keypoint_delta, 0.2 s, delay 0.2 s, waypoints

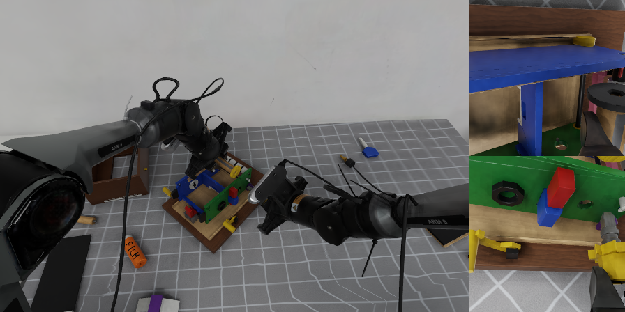R 54 523 322, -44 69 58, 67 -18 72, 17. L -52 486 411, 28 91 31, 60 -41 69, 19. Camera 597, -2 75 66, 100 3 0

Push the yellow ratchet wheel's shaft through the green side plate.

R498516500508498509485505484 L500500500488508487511492513
